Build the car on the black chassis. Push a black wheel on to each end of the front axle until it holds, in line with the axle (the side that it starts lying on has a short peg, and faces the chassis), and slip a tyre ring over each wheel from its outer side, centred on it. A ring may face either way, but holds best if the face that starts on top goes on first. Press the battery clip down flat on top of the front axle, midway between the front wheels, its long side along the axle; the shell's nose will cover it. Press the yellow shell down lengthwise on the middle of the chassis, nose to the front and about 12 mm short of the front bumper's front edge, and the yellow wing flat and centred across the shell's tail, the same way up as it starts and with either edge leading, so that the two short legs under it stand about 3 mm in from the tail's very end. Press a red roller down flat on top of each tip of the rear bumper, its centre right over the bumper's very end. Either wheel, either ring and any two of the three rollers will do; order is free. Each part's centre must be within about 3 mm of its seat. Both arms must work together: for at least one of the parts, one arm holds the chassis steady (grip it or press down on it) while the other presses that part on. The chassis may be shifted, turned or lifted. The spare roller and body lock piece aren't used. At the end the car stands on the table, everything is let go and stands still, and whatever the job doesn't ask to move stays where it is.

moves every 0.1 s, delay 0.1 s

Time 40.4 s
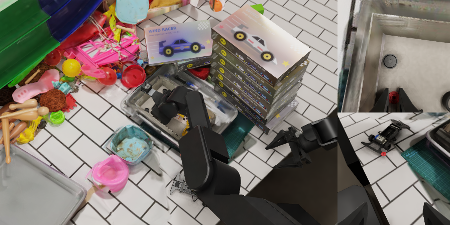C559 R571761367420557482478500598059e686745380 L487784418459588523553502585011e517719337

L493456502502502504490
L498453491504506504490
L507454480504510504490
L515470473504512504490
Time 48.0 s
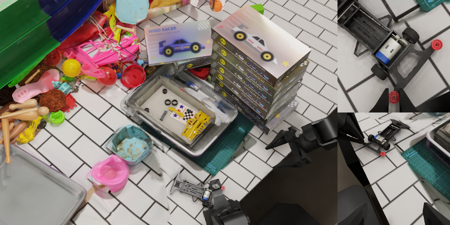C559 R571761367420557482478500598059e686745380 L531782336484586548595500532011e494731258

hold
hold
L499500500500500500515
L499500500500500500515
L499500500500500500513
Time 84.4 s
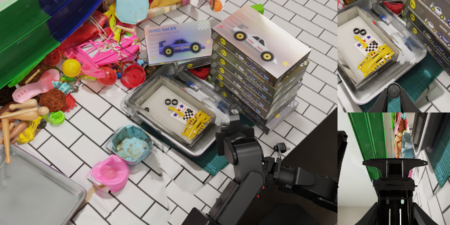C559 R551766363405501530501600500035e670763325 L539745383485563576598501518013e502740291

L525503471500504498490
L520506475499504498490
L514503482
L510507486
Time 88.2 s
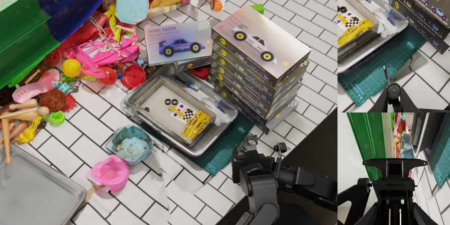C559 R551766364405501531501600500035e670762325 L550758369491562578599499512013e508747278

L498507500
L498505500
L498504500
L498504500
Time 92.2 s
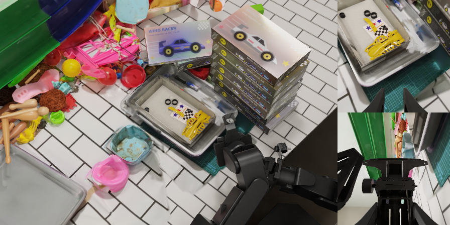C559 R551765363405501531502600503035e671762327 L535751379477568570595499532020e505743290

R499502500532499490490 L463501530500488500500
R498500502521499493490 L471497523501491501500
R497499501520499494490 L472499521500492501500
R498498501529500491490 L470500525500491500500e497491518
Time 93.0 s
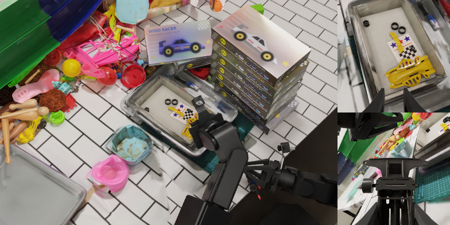C559 R552767363405502530524569569035e674762337 L516756393465571561586498551020e505740299

R498494501532499492490 L463499529500488501500
R497492501521499496490 L472497521500491501500
R497493501521499495490e498501507 L472498520500491500500
R498493501529500493490 L469500523500490499500
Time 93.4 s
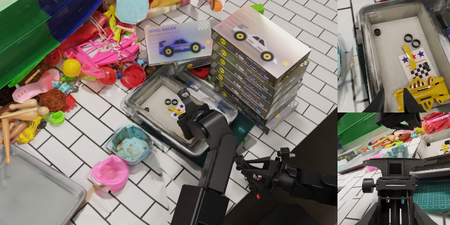C559 R552767363405502530529535589035e674762341 L507759400459573555580499561020e506738305

R498493501531500492490 L464500528500489500500
R498494501521499495490 L473496521500492501500
R498494501520499496490 L473499519499491500500
R498495501529500493490 L470501522499490500500
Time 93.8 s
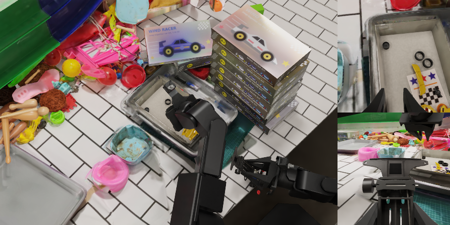C559 R552767363405501531531497595035e674762344 L497761407454574550572499569020e508735312

R498497500532499491490 L465500527499489500500
R498498501521499494490 L474497520500492500500
R499500501523499493490 L474501517499491500500
R498500501530500491490 L474504517499491499500
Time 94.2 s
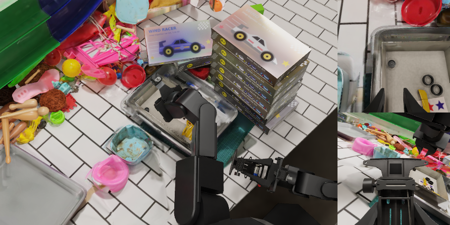C559 R552765363405500531527453584035e674762348 L487763415449575543564499577020e511731322

R498501501527499491490 L474503518499491499500
R498501501519499494490 L480498514500493500500
R498500501521499494490 L486503509499495500500
R498501500524499492490 L490506507499496500500
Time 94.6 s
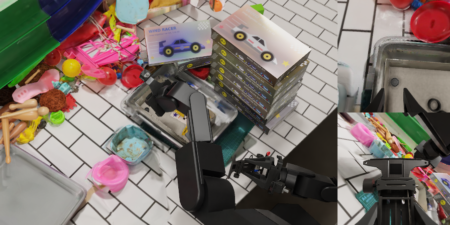C559 R552765363405500531520425562035e674761352 L480766420447576538557500582020e514727329

R498501501521499493490 L492505507499496500500
R499500502518499495490 L493501507500497500500
R498500501515499496490 L494498507
R498500501511499497490 L495497506501498500500
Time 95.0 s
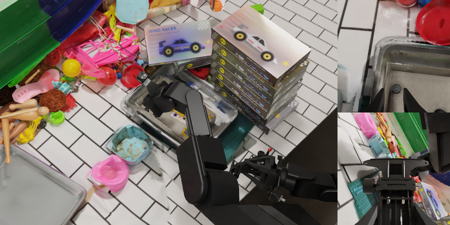C559 R552765363405500531514411543035e674761355 L478770421446576535555501583020e516726332

R498500501519499494490 L496498505
R498500501531500491490 L498498506
R498498501533499490490 L499499505
R498498500519499494490e496496519 L499496505
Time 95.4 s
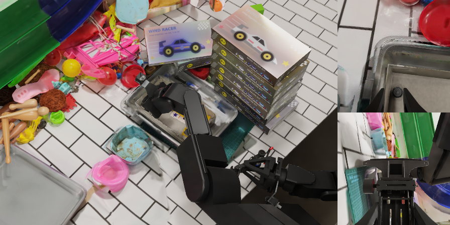C559 R551767363405502531500400506035e674760360 L477773421446577535554501584020e517725333

R499494500506499500490e498497513 L499494505e498491506
R498493499 L500493505e498491505
R498494500 L494489504500500504500
R498494500 L494488504501499503500
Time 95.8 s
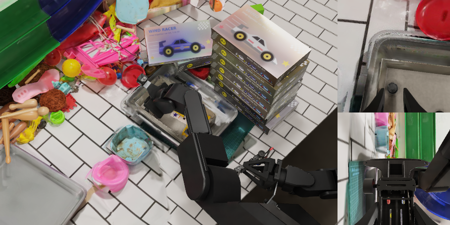C559 R552767363405502531498400501035e673759363 L479774422448578535554499584020e517724334

R498494500 L494489504
R498495500 L496493503
R499497500 L499497501
hold
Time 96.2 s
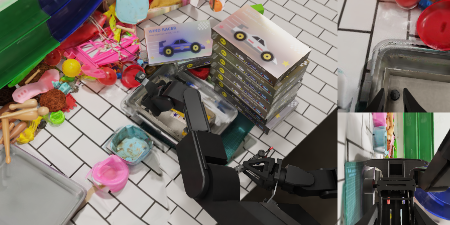C559 R551766363405501530499400500035e673759363 L477772422445576535554500584020e516723334

hold
hold
hold
L502504501500500500480
L503507501500500500480
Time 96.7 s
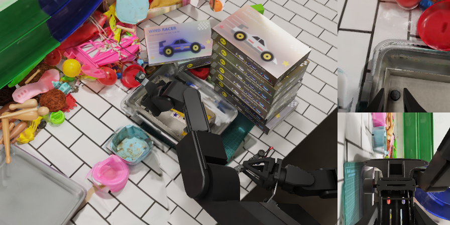C559 R551766363405500530500400500035e673759363 L476771422445576535553500584007e517723334

L505515499499500499493
L504519498
L503521496
L503520496
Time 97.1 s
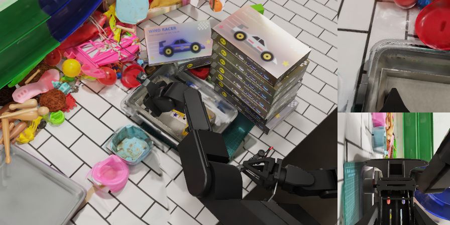C559 R551766363405500530500400500035e673759363 L477774423444575536554500584000e518723335

L503518496
L503517496
L503516497
L503516496
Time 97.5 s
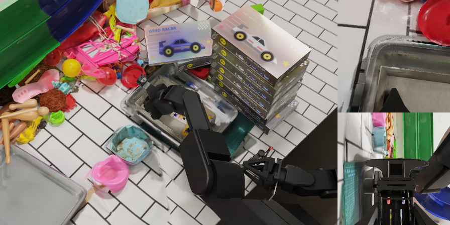C559 R551766363405500530500400500035e673759363 L477778423444575535554500584000e519723336

L503515497
L502512497
L503510496
L502506498
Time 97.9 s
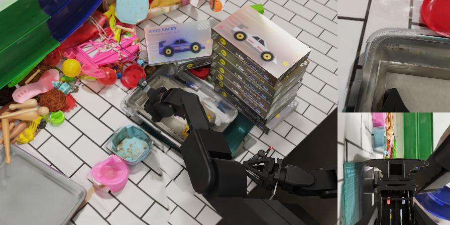C559 R551766363405500530500400500035e673759363 L477781423444576535554501584000e521723337

L502504499
L502505498
L503505498
L502503499
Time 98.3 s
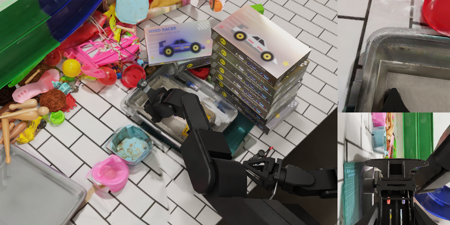C559 R551766363405500530500400500035e673759363 L477782422445576535553500585000e521723337

L501502499
L501502499
L501502499
L501503499
L501503499
L501502499
L501502499
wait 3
L501502500
L503503500
L507503501
L511503502
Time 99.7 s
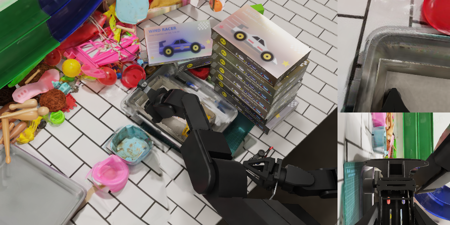C559 R551766363405500530500400500035e673759363 L478782422445576535553500585000e521723337

L514503503
L515504503
L512504502
L508504501
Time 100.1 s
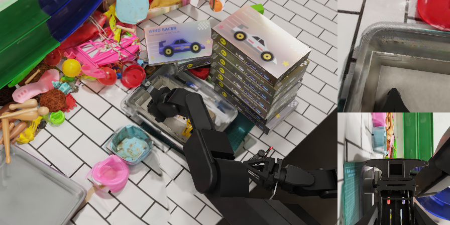C559 R551766363405500530500400500035e673759363 L480782423445576535553499585000e522724338

L505499500
L504494500
L502491500502496505528
L498486500506491510528
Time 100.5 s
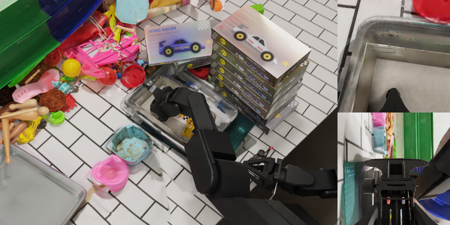C559 R551766363405500530500400500035e673759363 L482782423444576534551500586003e523725337

L503491503504495506521
L508495506e502496504
L501495504e498495502
L494491503500501504500
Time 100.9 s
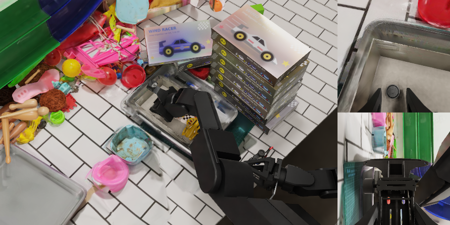C559 R551766363405500530500400500035e673759363 L484781423439572533546499589027e525726338

L493492502
L494493501
L495494501
L496494502
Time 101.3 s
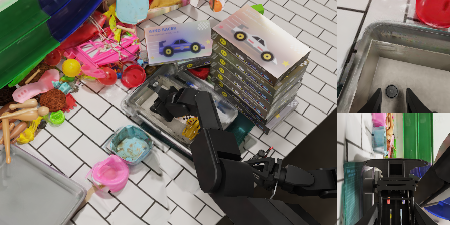C559 R551766363405500530500400500035e673759363 L484781423438571533546499589027e525725338

L496495502
L497495502
L498497500
hold
hold
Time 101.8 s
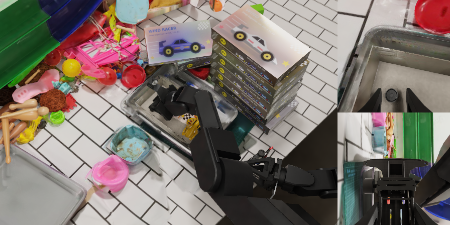C559 R551766363405500530500400500035e673759363 L483779424437570533546499589027e525725339

hold
L500504499
L500506498
L501510497
L502512498
L503514497
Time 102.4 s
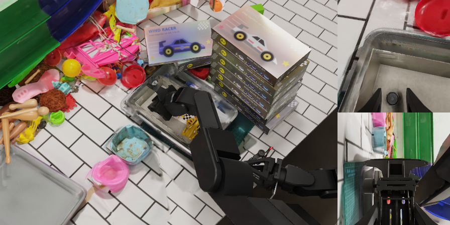C559 R551766363405500530500400500035e673759363 L482780423436569534547500588027e525725339

L503514497
L506509500
L508506502
L508505501
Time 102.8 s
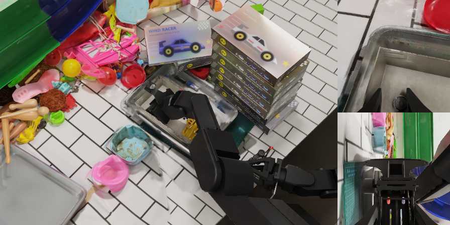C559 R551766363405500530500400500035e673759363 L480782422435569533546501589027e525725339

L508505501500500497500
L508505501
L508505501
L507504501
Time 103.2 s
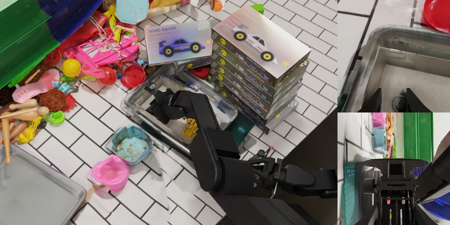C559 R551766363405500530500400500035e673759363 L480782422435569533546501589027e525725339

L506503502
L505502501
L503502500
L499501499
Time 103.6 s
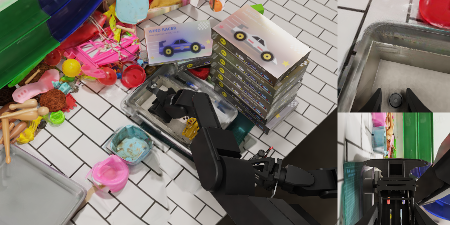C559 R551766363405500530500400500035e673759363 L482783423437570533546499589027e526724339

L498502498
L499501498
L499502498
L499502498
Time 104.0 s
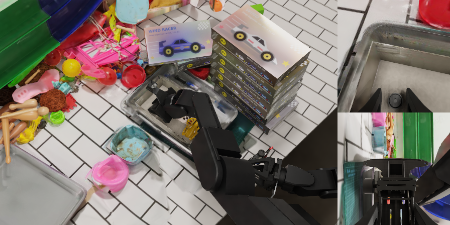C559 R551766363405500530500400500035e673759363 L482783423437570533546499589027e526725339

L498501498
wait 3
L500502500500502500500
L501502501499504500500
L500502500499504501500
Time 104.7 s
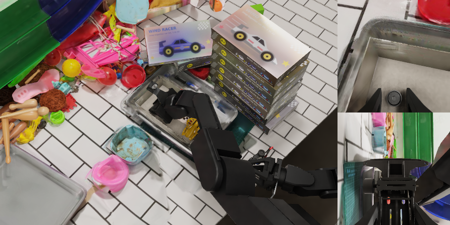C559 R551766363405500530500400500035e673759363 L484784424439571534548499587027e526725339

L496500499500504502500
L496500498
L496499498
L496500498
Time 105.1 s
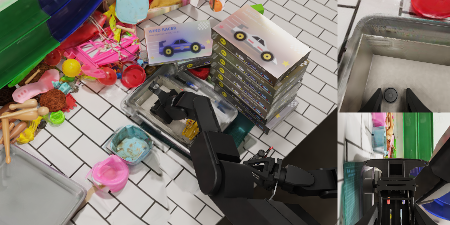C559 R551766363405500530500400500035e673759363 L484784424440571537551499586027e525727338

L496500498
L496500498
L496500498
L497500499
hold
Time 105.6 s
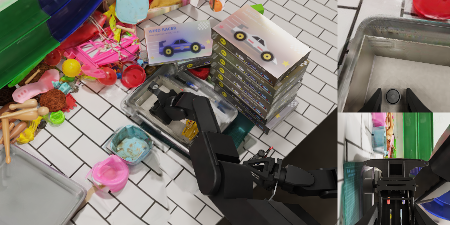C559 R551766363405500530500400500035e673759363 L483784423439570537551500586027e525727337

hold
hold
L500499500500500500473
L500499500500500500473
L500499500500500500486
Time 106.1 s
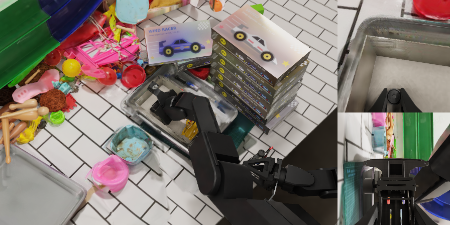C559 R551766363405500530500400500035e673759363 L483784423439570537552500586014e525727337

L500500500500500500487
L500500500500500500487
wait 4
L499498501
L499496502
L498494502
L497492503
L497490504
L497488504
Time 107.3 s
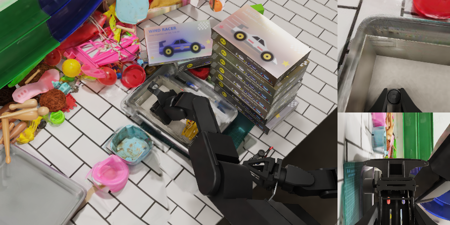C559 R551766363405500530500400500035e673759363 L483784423440571536552500586014e524727337

L497481504
L496473505
L498462506503502501490
L501455506503503501490
